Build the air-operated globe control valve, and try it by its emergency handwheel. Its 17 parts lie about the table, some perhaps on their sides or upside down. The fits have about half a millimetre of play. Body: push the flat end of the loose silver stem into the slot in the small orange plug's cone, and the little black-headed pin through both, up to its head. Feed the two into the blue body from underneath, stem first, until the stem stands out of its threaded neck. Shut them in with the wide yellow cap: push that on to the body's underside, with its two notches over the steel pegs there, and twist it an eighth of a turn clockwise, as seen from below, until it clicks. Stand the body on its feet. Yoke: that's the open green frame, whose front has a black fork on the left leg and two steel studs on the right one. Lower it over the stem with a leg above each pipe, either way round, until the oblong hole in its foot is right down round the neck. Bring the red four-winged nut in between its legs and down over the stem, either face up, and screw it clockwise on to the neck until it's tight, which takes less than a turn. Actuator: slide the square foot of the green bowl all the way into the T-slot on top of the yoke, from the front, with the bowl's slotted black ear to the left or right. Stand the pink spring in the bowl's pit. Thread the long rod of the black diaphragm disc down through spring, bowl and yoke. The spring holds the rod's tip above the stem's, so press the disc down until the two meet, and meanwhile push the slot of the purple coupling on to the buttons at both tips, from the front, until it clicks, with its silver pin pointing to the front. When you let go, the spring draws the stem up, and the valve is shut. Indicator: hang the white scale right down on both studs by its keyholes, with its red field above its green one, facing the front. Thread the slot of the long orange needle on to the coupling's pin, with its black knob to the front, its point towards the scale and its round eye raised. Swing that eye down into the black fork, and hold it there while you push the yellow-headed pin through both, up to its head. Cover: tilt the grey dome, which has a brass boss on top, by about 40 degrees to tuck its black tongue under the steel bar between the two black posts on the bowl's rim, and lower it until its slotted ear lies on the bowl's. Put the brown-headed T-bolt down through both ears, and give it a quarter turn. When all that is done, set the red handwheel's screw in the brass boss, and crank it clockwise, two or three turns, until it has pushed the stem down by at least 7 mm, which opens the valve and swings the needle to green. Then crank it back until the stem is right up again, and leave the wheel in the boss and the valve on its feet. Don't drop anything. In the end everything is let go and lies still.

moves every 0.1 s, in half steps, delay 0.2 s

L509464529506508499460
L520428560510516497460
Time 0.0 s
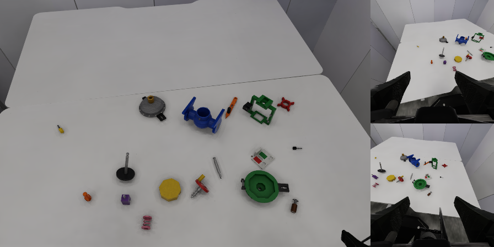C553 R582616284482557580597496525100 L435612267500553585600503497100

L529402589517520494460
L536392602519522492472
L536410596517518494486
L537428588513514493500
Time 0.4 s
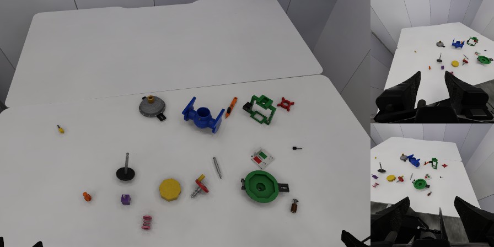C553 R582616284482557580597496525100 L438603276507551586599502490048

L534440582511512493500
L524456557509510495500
L524460559509508495500
L529462567509508495500
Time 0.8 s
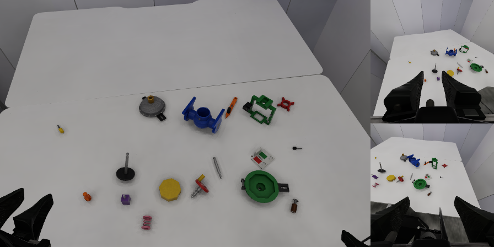C553 R582616284482557580597496525100 L444593291517546587598500481039

L536458578509510495500
L526464559509506495500
L526470561509504495500
L533474568509506495500
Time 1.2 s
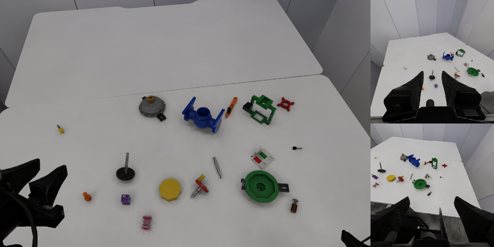C553 R582616284482557580597496525100 L448588301523544587597499475039

L540472581509508495500
L530476561509504495500
L532480562509504495500
L539482566509506495500
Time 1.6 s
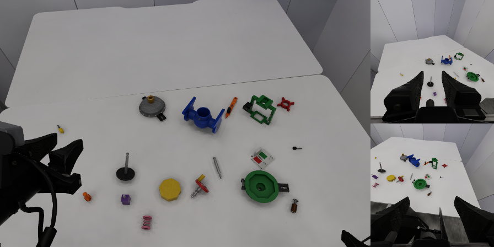C553 R582616284482557580597496525100 L453586311526542587596498472039

L544484579509506495500
L534484560507506495500
L536490558507504495500
L543496565506506497500
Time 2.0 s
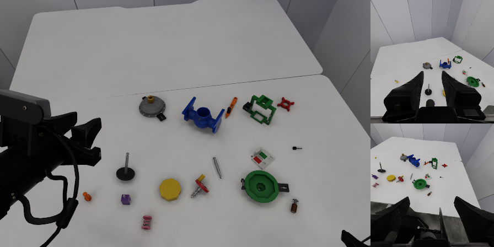C553 R582616284482557580597496525100 L458586321529541587595497470039

L551496574509506495500
L538494558509504495500
L541498555509504495500
L546502559509504495500
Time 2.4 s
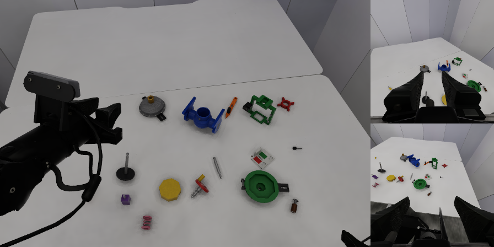C553 R582616284482557580597496525100 L465589331532540586594497466039

L553508568509504495500
L541504553507504495500
L543506549507504495500
L549512551507504495500
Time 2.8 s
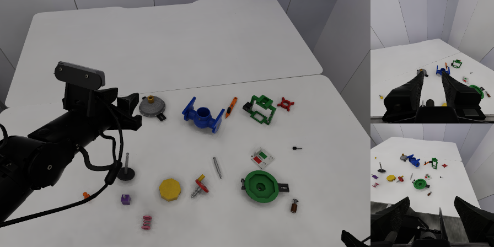C553 R582616284482557580597496525100 L473592341535538586593496464039

L558518560509504495500
L546512545507504495500
L546514543507502495500
L552518544509504495500
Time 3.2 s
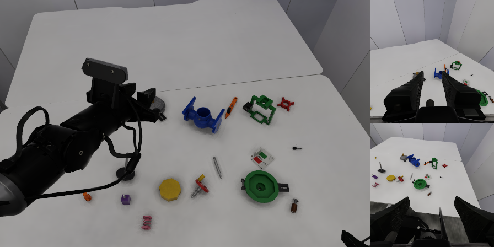C553 R582616284482557580597496525100 L480598349538537585592496461039

L559526550509504495500
L544518539506502497500
L545522535506502497500
L550526537509504495500
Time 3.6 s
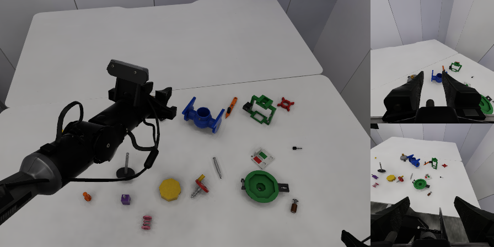C553 R582616284482557580597496525100 L487603355540535585591495459039

L560536540509504495500
L547524531507504495500
L547526527508504497500
L549532529509502495500
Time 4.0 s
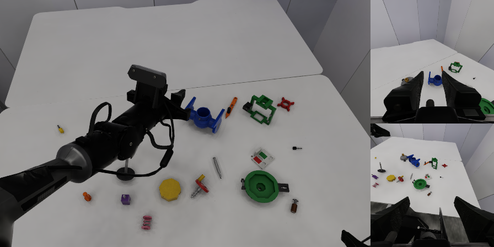C553 R582616284482557580597496525100 L495610360542534584590496457039

L559542530509504495500
L544530523506502497500
L542532520506502497500
L546536521509502495500
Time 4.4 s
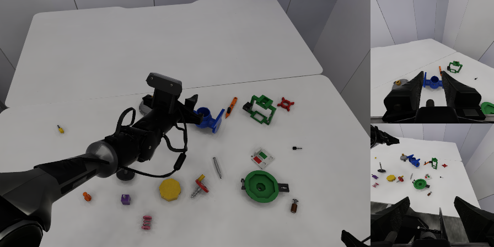C553 R582616284482557580597496525100 L502619364544533584589496455039

L554548522509502495500
L543534517506502497500
L539536512506502497500
L541540512508502497500
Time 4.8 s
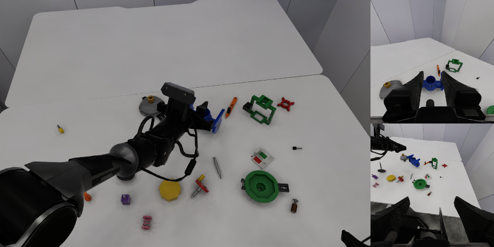C553 R582616284482557580597496525100 L510629366546532583588497453039

L545550513508502497500
L537538510508500497500
L529532507508500497500
L523524506508500497500
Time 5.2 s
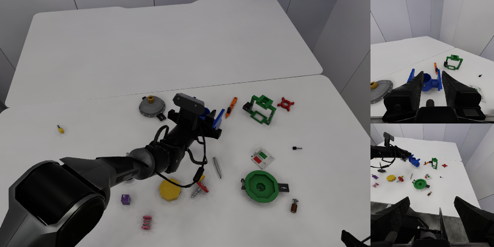C553 R582616284482557580597496525100 L516638367547530583587498452039

L521522506506500499500
L520518504506500499500
L518512504506500499500
L514508505506500497500
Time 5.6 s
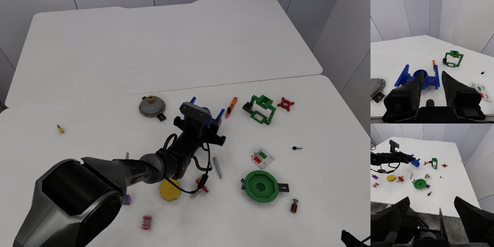C553 R582616284482557580597496525100 L519644368547530583587499451039

L512504505506500497500
L512504505504500496500
L514502503
L514502503
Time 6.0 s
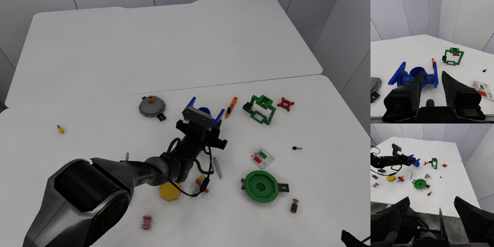C553 R582616284482557580597496525100 L520648368547529583587500451039

L512498503506500499500
L510494503506500499500
L508490505504498496500
L506488505
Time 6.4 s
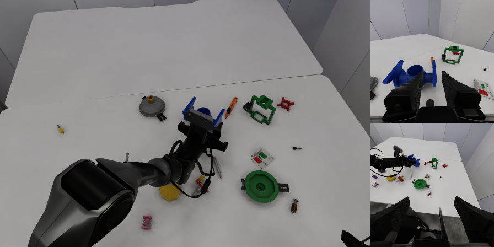C553 R582616284482557580597496525100 L521651368548529583587500450039

L506488505
L504490502
L502494502
hold
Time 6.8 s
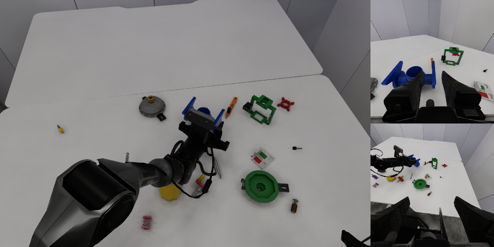C553 R582616284482557580597496525100 L522649368547527584587500451039

hold
hold
hold
L504508504502500500485
L507514509502500500485
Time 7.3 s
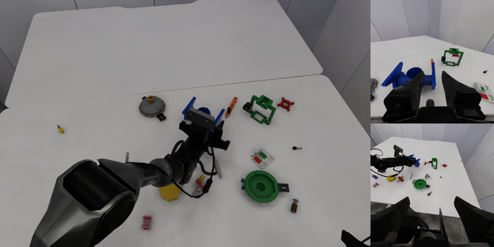C553 R582616284482557580597496525100 L522649368547527584587500451039

L509516509502500500493
L509516509
L507514509
L507512509
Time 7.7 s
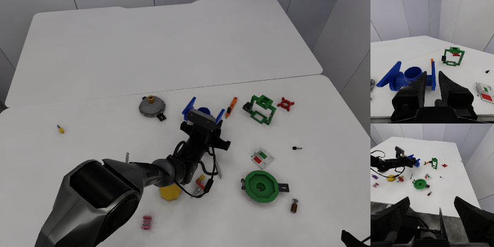C553 R582616284482557580597496525100 L523652370547526584587500451025

L507512509
L505508507
L502504502
hold
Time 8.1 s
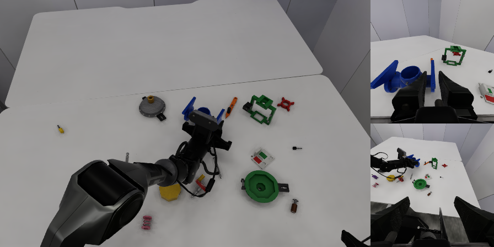C553 R582616284482557580597496525100 L524654371547526584587500451025

hold
hold
L500500500500500502476
L500500500500500502476
L500500500500500502490
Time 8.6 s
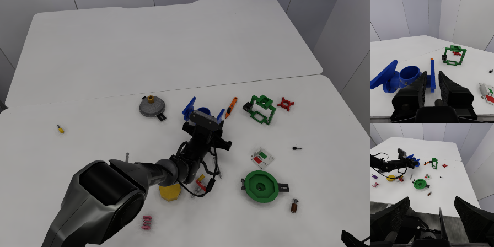C553 R582616284482557580597496525100 L524654371547526584587500451018

L500500500500500500493
L500500500500502500493
L500500500500500500493
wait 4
L490476485498500496493
L481452472497498492493
L480448484493494475493
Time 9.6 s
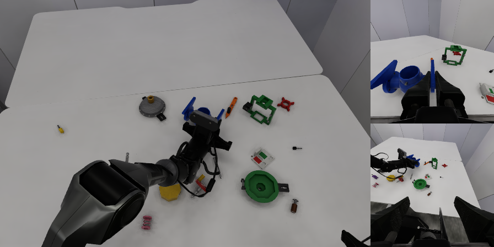C553 R582616284482557580597496525100 L524654371547526584587501451008

L487444507492490461493
L492442523495488451493
L491440529495488449493
L491440531495488447493
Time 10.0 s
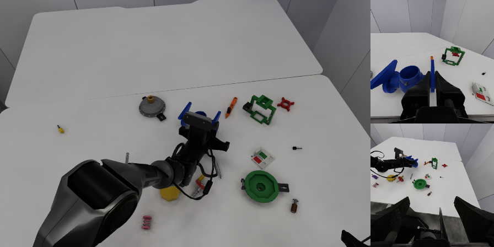C553 R582616284482557580597496525100 L522652368547528584588487455008

L492438533497490447493
L491438533499490450493
L491442533497492449493
L489446531495492447493
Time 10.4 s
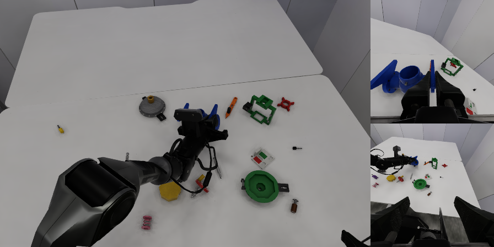C553 R582616284482557580597496525100 L521648371547523585585461464008

L489448531495492447493
L489452529495494447493
L489454527495494447493
L489456525493496447493
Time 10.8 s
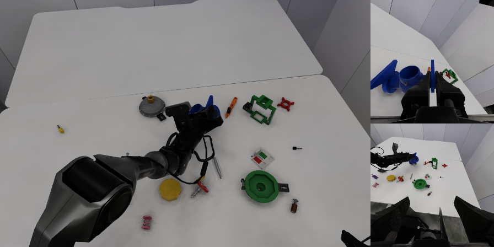C553 R582616284482557580597496525100 L518644376546517587574438473008

L489458525493496447493
L487460525493496447493
L487462525493498447493
L487464525491498449493
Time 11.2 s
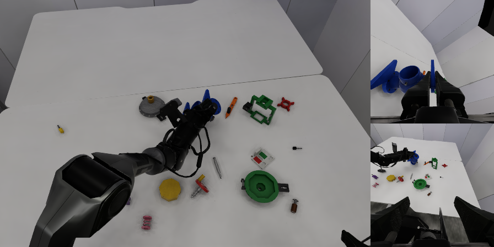C553 R582616284482557580597496525100 L516641380546511588552416484008

L485468525491498449493
L486472523493500451493
L486474519495500455493
L488474517498500464493
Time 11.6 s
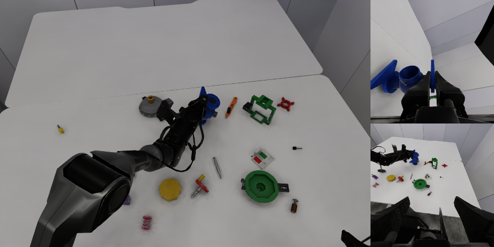C553 R582616284482557580597496525100 L514641383545508589532406493008

L490474515498500466493
L493474513499500468493
L491476513497500468493
L493474511501500474493
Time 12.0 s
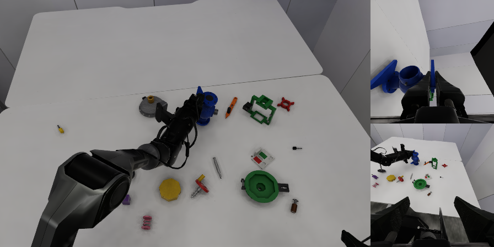C553 R582616284482557580597496525100 L512643385545506589514401500008

L495470510504500482493
L497468506507502489493
L500466504509502493493
L500466504511500493493
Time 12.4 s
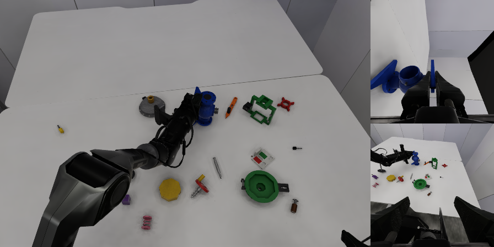C553 R582616284482557580597496525100 L511644387545506589503400505008

L500468504511500493493
L500468504509500495493
L500472504507500495493
L500478504504500496493
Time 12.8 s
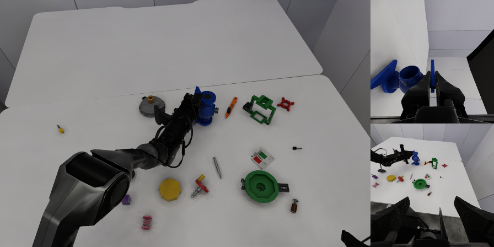C553 R582616284482557580597496525100 L511643387545504589502400504008

L500482502
L500486502
L500490500
L500494500
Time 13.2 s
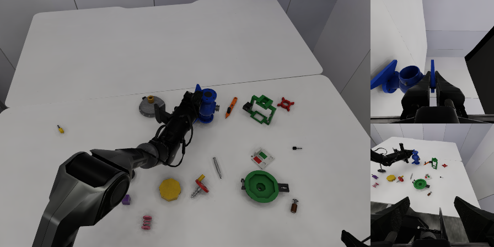C553 R582616284482557580597496525100 L511641387545502589500400502008

hold
hold
hold
hold
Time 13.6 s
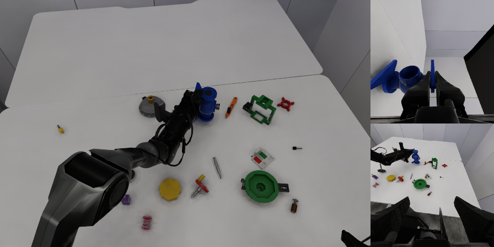C553 R582616284482557580597496525100 L511640387545501589500400501008

L500508500
L500514502
L500514502
L500520502
L500528500500498500493
L502528500
L500526500
L498522502
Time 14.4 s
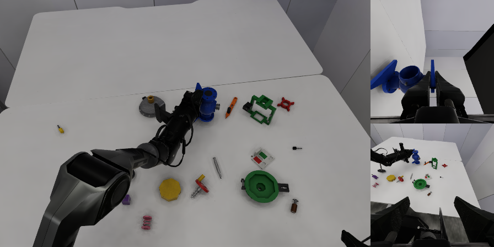C553 R582616284482557580597496525100 L511641387545500589500400500008

L498518502
L498518502
L498518502
L498520502
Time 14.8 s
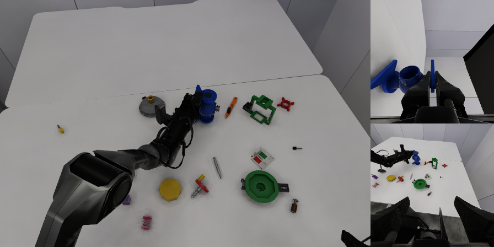C553 R582616284482557580597496525100 L511643387545500589500400500008

L498518502
L498516500
L498514500
L498514500
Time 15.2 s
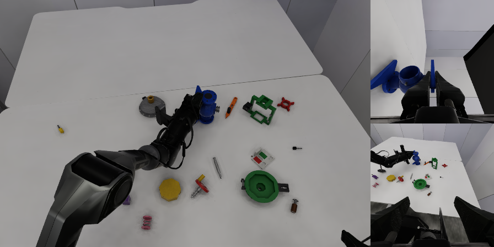C553 R582616284482557580597496525100 L511644387545500589500400500008

L498514500
L498514500
L498514500
L498508500
L500508500
L500508500
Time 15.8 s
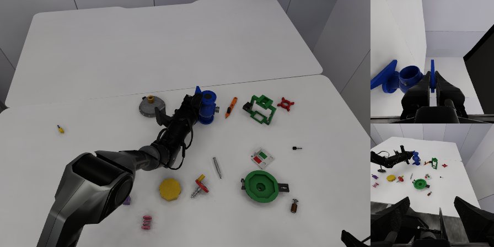C553 R582616284482557580597496525100 L511644387545499589499400500008

L500508500
L500506500498500502517
L500504500500500502517
L500504498500502502512
L500512498
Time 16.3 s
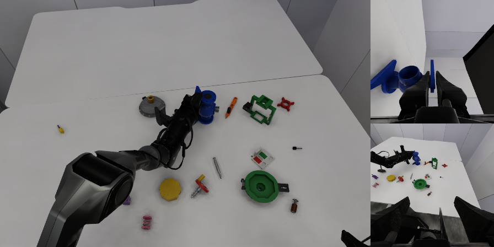C553 R582616284482557580597496525100 L511643388545498590498400499017

L492514481
L485516468
L482518462494500503500
L484520464494500503500
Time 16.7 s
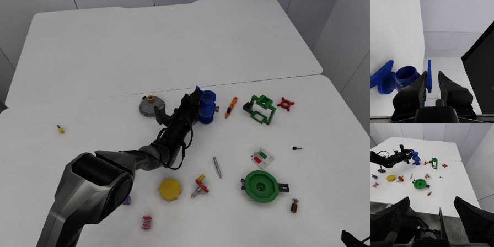C553 R582616284481557580597496525100 L510642387544497590498400498024

L487518469494502503500
L491518473
L493518475
L492518477
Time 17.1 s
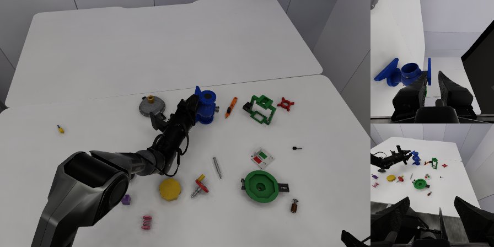C553 R582616284481557580597496525100 L508642382544497590498400498024

L492518477
L492520477
L496518481
L499518488
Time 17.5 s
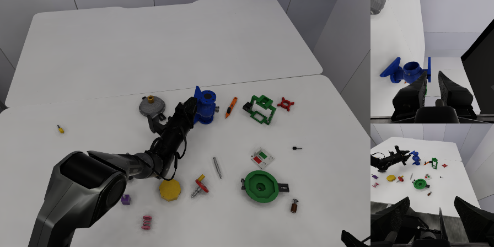C553 R582616284481557580597496525100 L506642379544497590498400498024

L501518490494502501500
L501518492494502501500
L501518492494502501500
L501518492494502503500
L501516492
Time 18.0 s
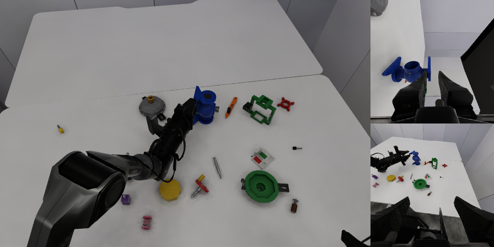C553 R582616284481557580597496525100 L506642378544497590498400498024

L503512494
L502508496
L502506498
L502504498
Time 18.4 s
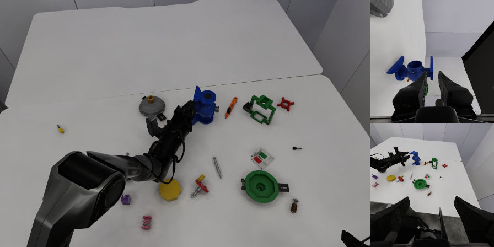C553 R582616284481557580597496525100 L506644378544499590499400499024

L502504498
hold
hold
hold
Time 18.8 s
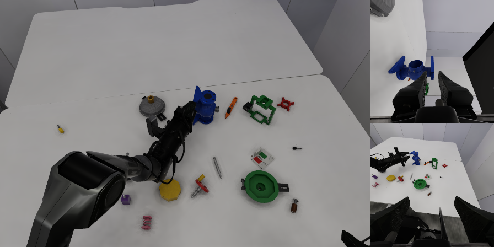C553 R582616284481557580597496525100 L506644377545500589499400500024

L501504470489508505516
L502508440479516512516
L502506444481516510508
L498506439481516512500
L493510431478518516500
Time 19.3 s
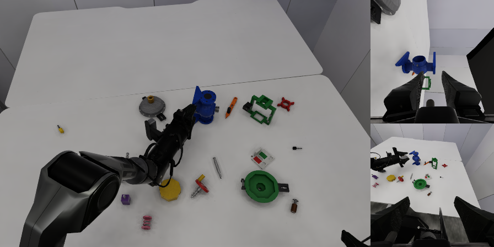C553 R582616284481557580597496525100 L506645372549507587503400507039

L491512435480516516500
L491508433484518522500
L489506430487520531500
L491500437494520538500
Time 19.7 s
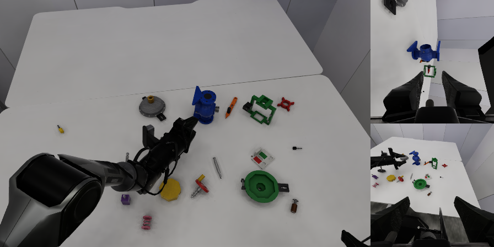C553 R582616284481557580597496525100 L506646358558523578514403518040

L493494449502522542500
L496490463509522545500
L501486472514524544500
L502484480518524544500
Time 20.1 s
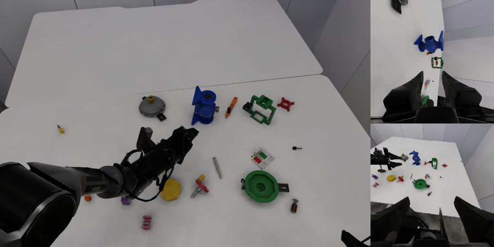C553 R582616284481557580597496525100 L505644350560536571533407518040

L504482484520522542500
L505476490522522542500
L506470499524522541500
L504464504526522541500
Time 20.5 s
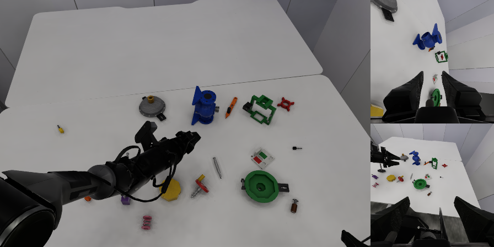C553 R582616284481557580597496525100 L505641345560546566558419503040

L503462506528522541500
L501460508528520541500
L499458510528518539500
L497454514530516539500
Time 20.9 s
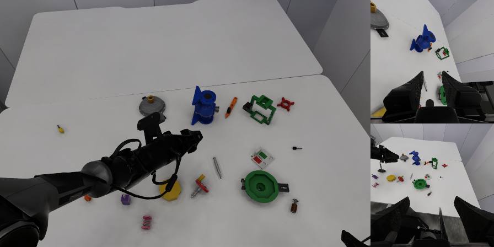C553 R582616284481557580597496525100 L505636345557550565574435485040

L494452515530516539500
L494450515530516541500
L492446517528514539500
L492444515528516541500
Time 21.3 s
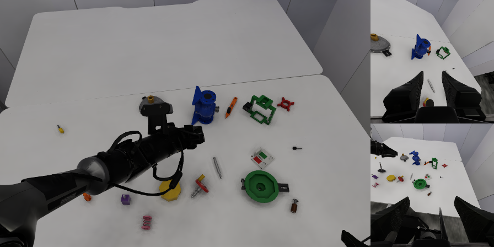C553 R582616284481557580597496525100 L505630346553552567583454470040

L490444515528516541500
L491442513528516541500
L489440513528516541500
L489436513528516541500
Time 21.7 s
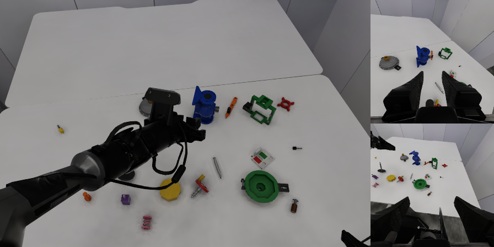C553 R582616284481557580597496525100 L503622348547553570588479457040

L487434511526516541500
L485436507524514539500
L483440504522512540500
L479442504520510540500
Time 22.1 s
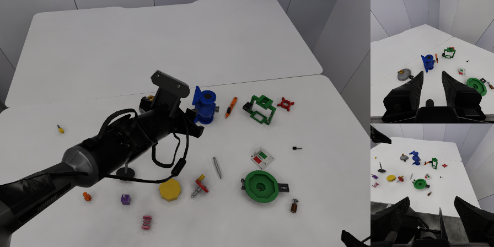C553 R582616284481557580597496525100 L501613350541553574584508447040

L476442503522510542500
L472444503521510544500
L470446503519510546500
L466448502519508546500
